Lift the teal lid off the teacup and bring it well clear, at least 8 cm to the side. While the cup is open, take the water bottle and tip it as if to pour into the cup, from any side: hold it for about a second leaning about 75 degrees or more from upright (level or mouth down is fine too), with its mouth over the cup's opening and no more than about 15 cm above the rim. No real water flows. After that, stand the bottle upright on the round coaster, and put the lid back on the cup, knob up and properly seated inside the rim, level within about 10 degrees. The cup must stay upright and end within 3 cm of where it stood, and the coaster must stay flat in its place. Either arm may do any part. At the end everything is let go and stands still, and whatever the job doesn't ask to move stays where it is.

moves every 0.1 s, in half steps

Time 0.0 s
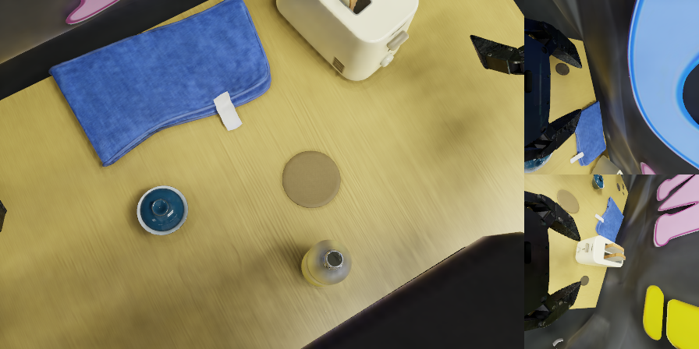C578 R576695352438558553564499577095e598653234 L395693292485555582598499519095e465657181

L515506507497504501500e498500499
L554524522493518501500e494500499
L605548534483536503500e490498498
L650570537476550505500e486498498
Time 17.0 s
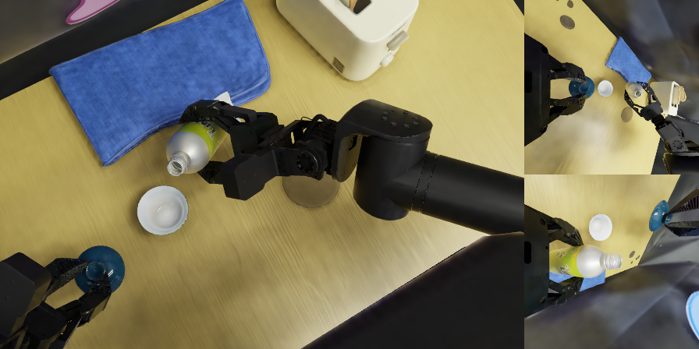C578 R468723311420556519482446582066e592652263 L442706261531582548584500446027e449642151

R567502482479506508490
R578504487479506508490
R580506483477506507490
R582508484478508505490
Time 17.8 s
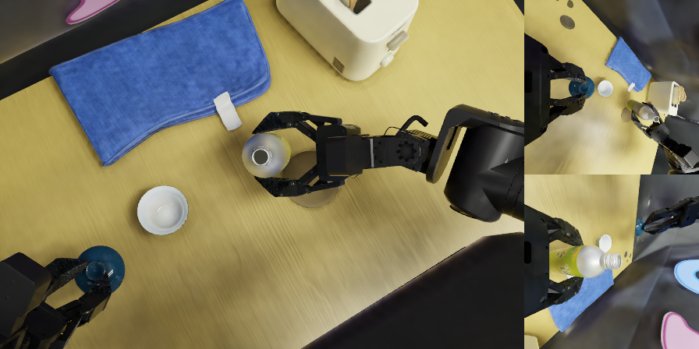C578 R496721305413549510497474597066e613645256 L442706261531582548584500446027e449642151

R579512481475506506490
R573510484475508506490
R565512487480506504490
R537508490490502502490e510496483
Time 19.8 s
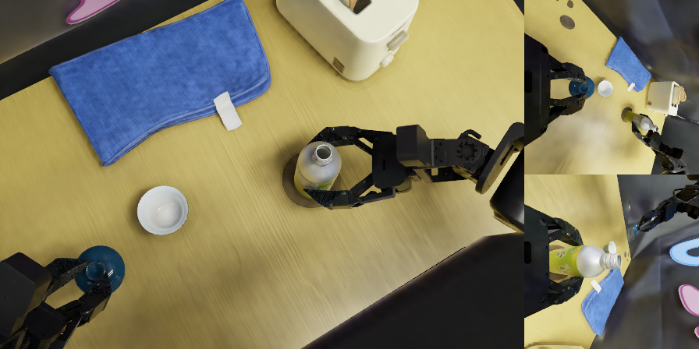C578 R514729301410543505506500600068e614645252 L442706261531582548584500446027e449642151

R501500498500498500530
R501500498500500500525
R501500498500500500511
hold
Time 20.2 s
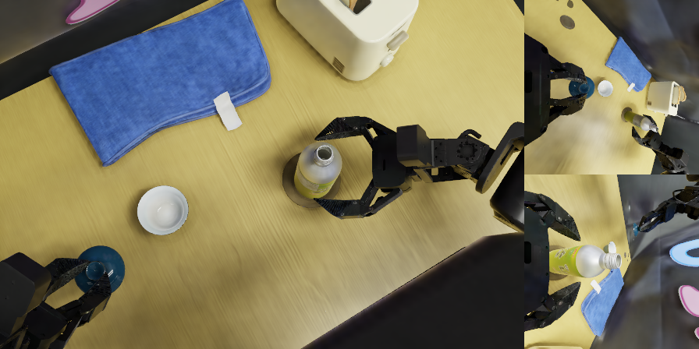C578 R514729301410543505505500600095e615644252 L442706261531582548584500446027e449642151

hold
hold
R513492499e510496493
R547474499499502502500e532480477
R586452499e557462460
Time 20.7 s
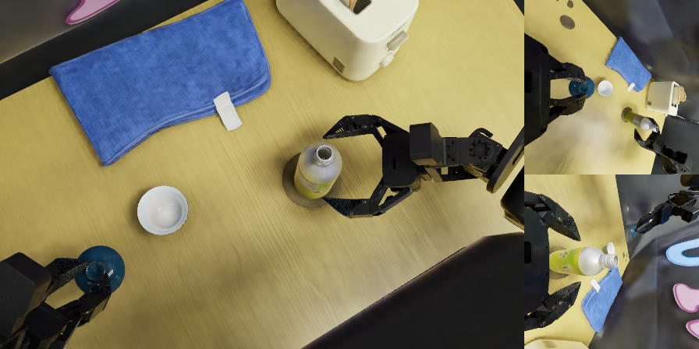C578 R519725301409541505506500600095e618642249 L442706261531582548584500446027e449642151

R605438495e570448452
R597438493e565444457
R568458491500498496500e545458472
R532484492e521480487
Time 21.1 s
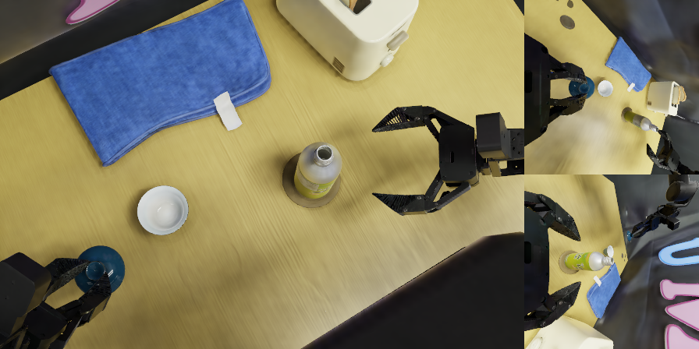C578 R534714300409542505505500600095e628634242 L442706261531582548584500446027e449642151

R510498498
hold
hold
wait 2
L506506507
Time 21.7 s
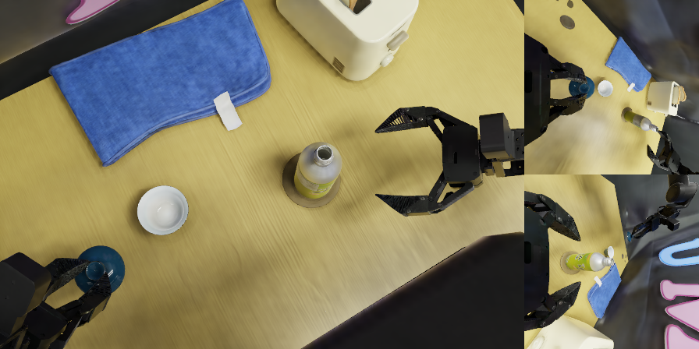C578 R535714299410543504505500600095e629633242 L442706261531582548584500446027e449642152

L511512516
L520526533
L530536546
L535540553
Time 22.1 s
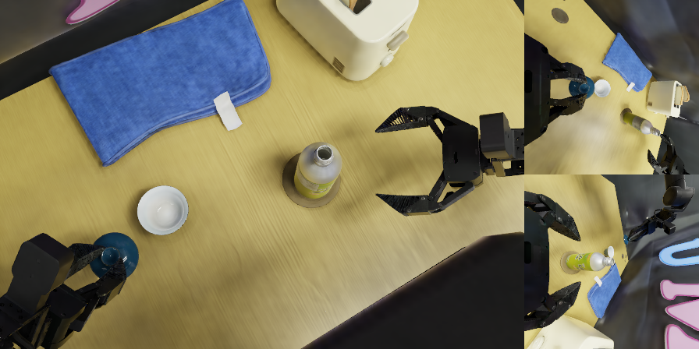C578 R535715300410543504505500600095e629633242 L446712268531582548584500446027e449646157

L535540555
L532536551
L533536550
L532538551
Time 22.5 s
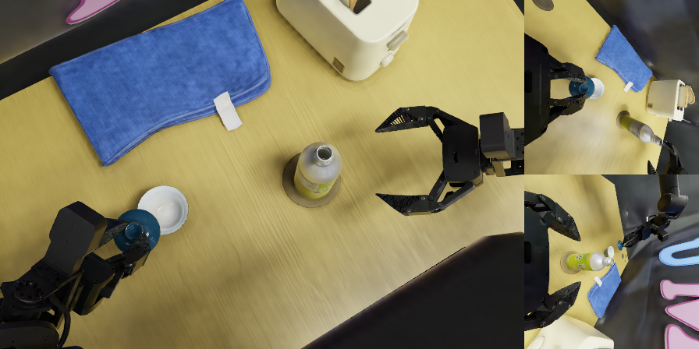C578 R535715300410543504505500600095e629633242 L453720277531582548584500446027e451651166

L533536550
L525534542
L518532532
L514528524
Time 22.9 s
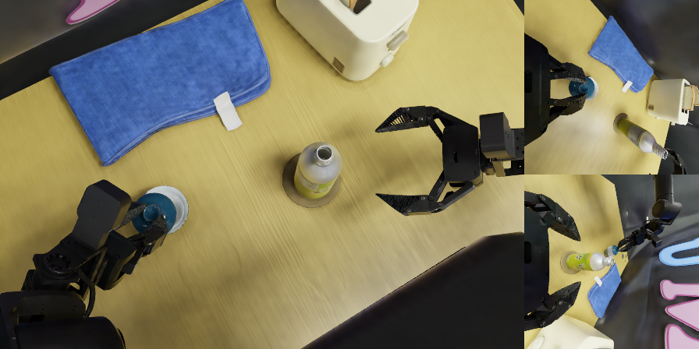C578 R535715300410543504505500600095e629633242 L457727284531582548584500446027e453654173

L512522518
L508518517
L507514514
L505512509
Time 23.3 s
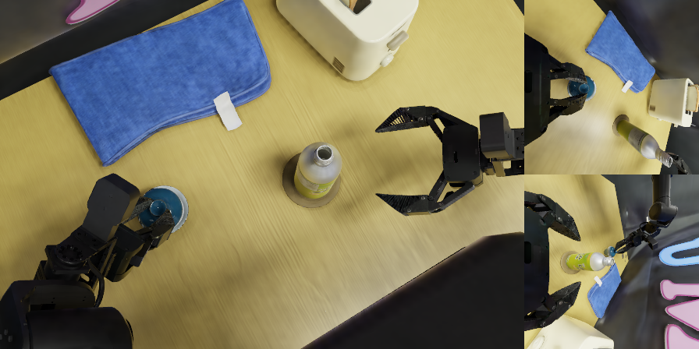C578 R535715300410543504505500600095e629633242 L459730287531582548584500446027e454655176

L502512505
L501514503
L503514503
L505512504
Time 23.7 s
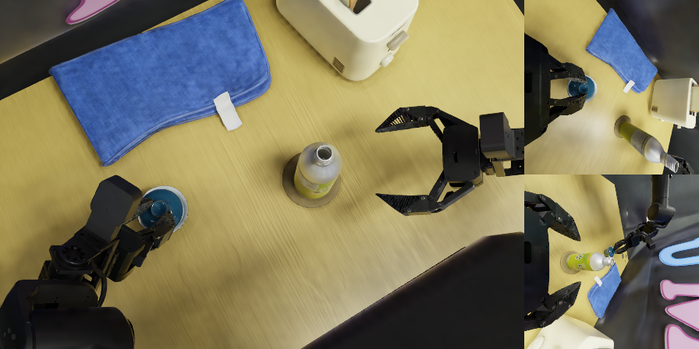C578 R535715300410543504505500600095e629633242 L458733287531582548584500446027e455655177

L502506505e491498505
L503502503e490498502
hold
hold
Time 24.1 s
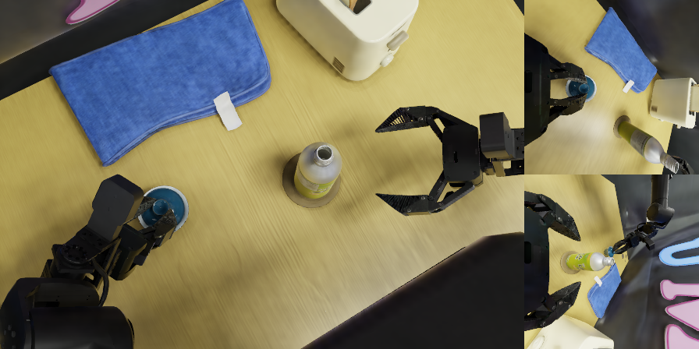C578 R535715300410543504505500600095e629633242 L459734287531582548584500445027e454655177

hold
L500500500500500500524
L500500500500500500524
L498500499500500500529
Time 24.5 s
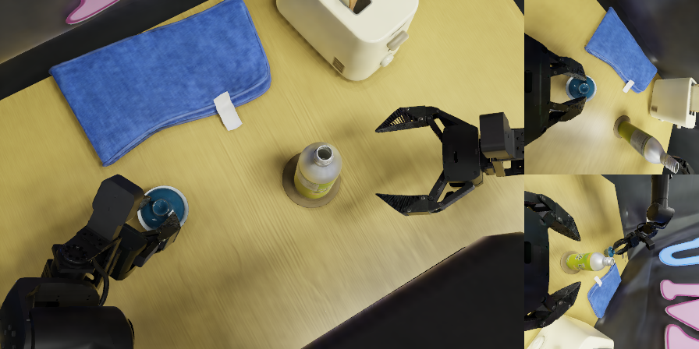C578 R535715300410543504505500600095e629633242 L459734287531582548584500445046e454655177

L498500499500500500518
L497490497500500500510
L494482493
L491462485
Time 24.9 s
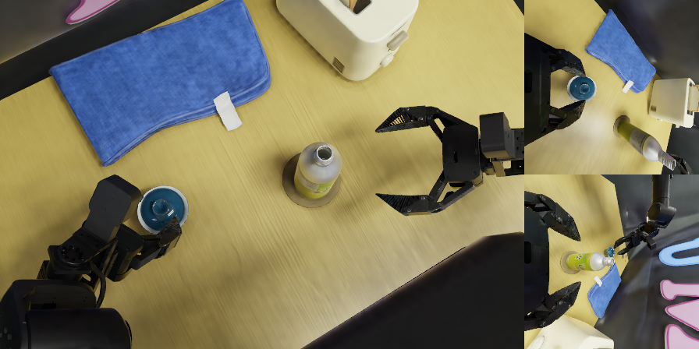C578 R535715300410543504505500600095e629633242 L458731286531582548584500446059e453654175

L487448479
L482436477
L482430472
L486446478
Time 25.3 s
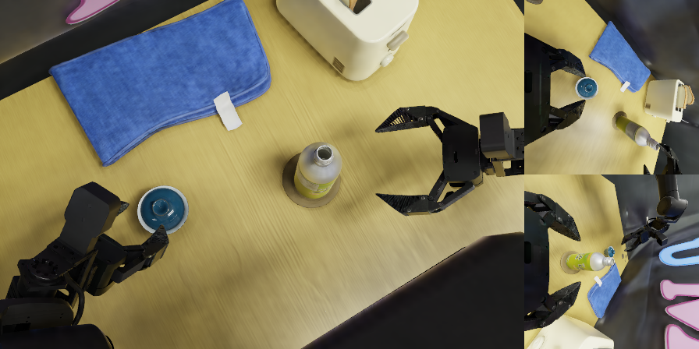C578 R535715300410543504505500600095e629633242 L455718282531582548584500446059e450652170

L489464484
L495484491
L497494497
hold
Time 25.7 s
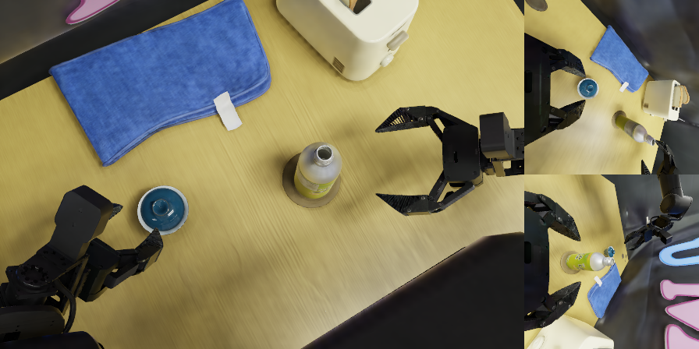C578 R535715300410543504505500600095e629633242 L454715280531582548584500446059e449651168

hold
hold
hold
hold
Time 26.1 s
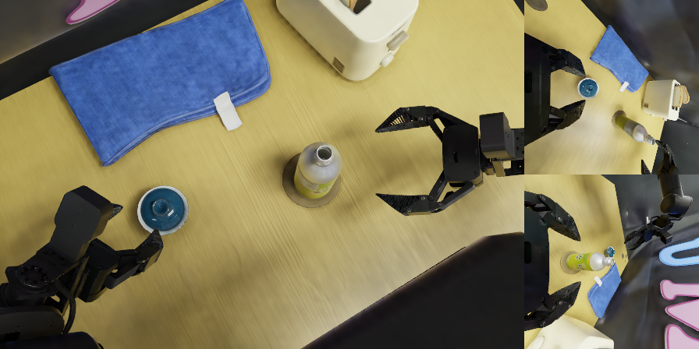C578 R535715300410543504505500600095e629633242 L454715280531582548584500446059e449651168

hold
hold
hold
hold
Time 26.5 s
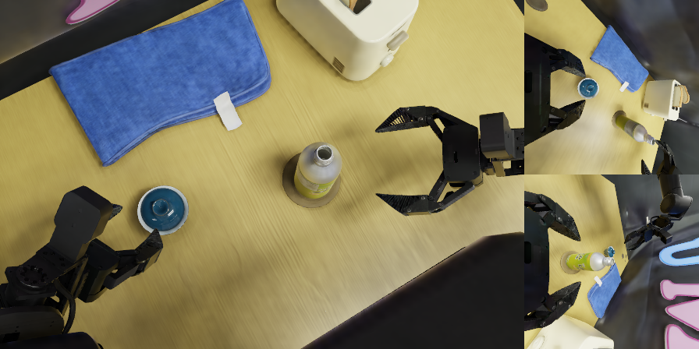C578 R535715300410543504505500600095e629633242 L454715280531582548584500446059e449651168

hold
hold
hold
hold
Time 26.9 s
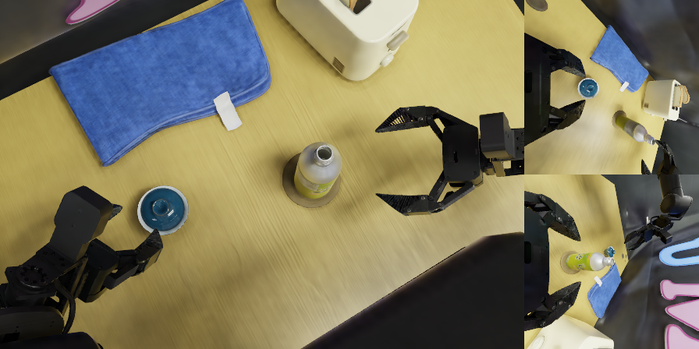C578 R535715300410543504505500600095e629633242 L454715280531582548584500446059e449651168

done
